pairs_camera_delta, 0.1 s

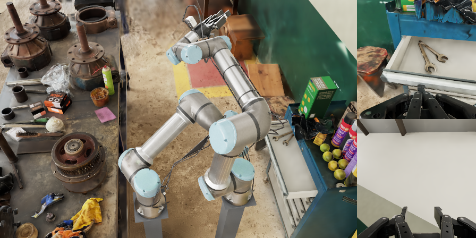R 207 -471 1438, 75 -65 10, 38 31 -87, 56. L 508 88 1999, 72 34 61, 23 71 -66, 0. Camera 2138, 0 -68 -73

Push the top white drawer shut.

R: position x=+0 y=+0 z=+0 | L: position x=+25 y=-2 z=+0 rotation rx=+0.0 ry=+0.2 rz=-0.1 grip=-1
